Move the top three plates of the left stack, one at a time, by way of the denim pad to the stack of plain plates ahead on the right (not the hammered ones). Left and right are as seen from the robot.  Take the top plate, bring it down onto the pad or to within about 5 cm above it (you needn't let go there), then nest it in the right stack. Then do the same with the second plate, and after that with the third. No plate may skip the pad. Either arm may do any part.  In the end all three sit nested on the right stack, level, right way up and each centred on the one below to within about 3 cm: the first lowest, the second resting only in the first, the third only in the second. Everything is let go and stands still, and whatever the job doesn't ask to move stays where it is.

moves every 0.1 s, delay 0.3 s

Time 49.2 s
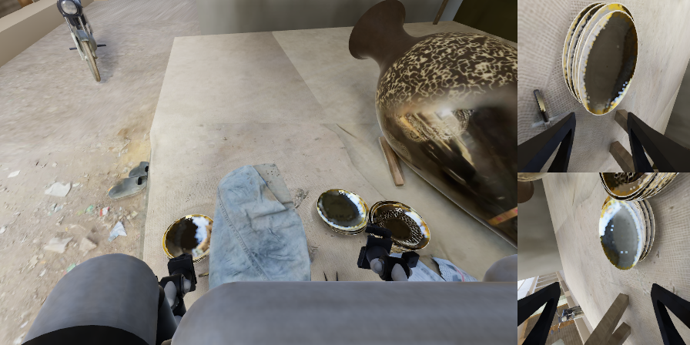C546 R588673344516549586491587452089e570610227 L440692331484564575486423562049e481613234

L496506506500500501500
L496507505
L496508505
L496508505
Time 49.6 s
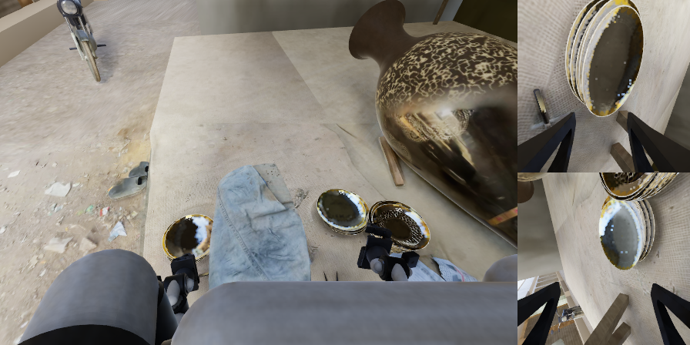C546 R588673344516549586491587452089e570610227 L441695332484564575484424563049e480613236

L497505503e502501508
L497502502e504501505
L498501501
L501501501
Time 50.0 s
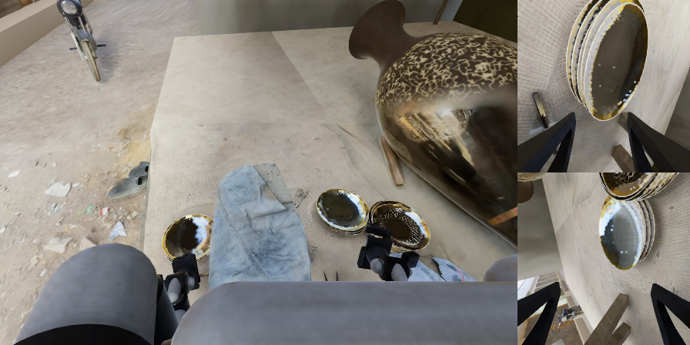C546 R588673344516549586491587452089e570610227 L441698334484565574485424563049e478613239

hold
hold
hold
hold
